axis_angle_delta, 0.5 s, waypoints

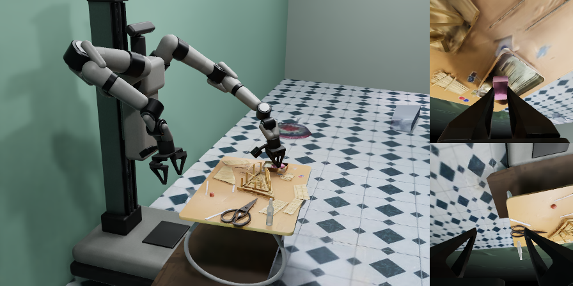R 270 -311 164, 17 -2 -99, 15 99 1, 89. L 517 256 25, 17 12 -98, -62 79 -1, 22. Camera 932 -1644 829, -33 88 -34, 94 35 0

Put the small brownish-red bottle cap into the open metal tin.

right position: 0.0 0.1 0.0; rotation: -0.01 1.00 0.01 0.3
left position: 0.0 0.0 0.2; rotation: 0.09 0.93 0.36 0.3; gripper: 3.2
